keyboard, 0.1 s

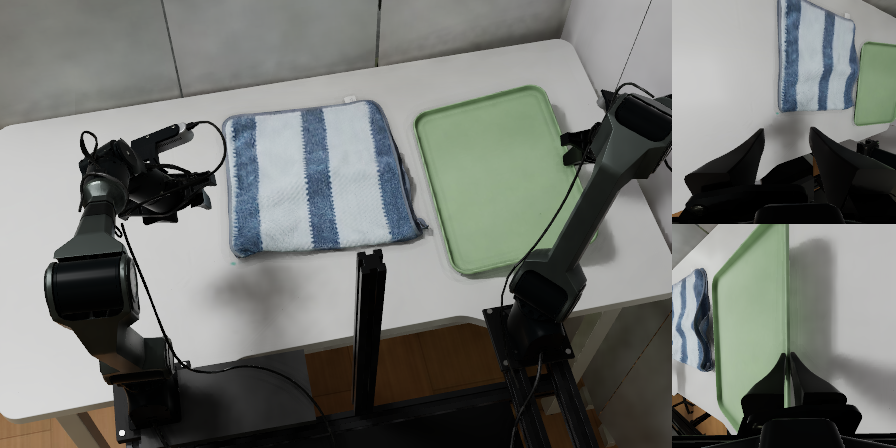R 433 1333 982, -48 85 24, 88 45 15, 5. L -237 1209 792, 34 90 27, 91 -39 14, 56. Camera 1398, 0 85 53, 100 0 0

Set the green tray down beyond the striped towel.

R> d1 f7 x5
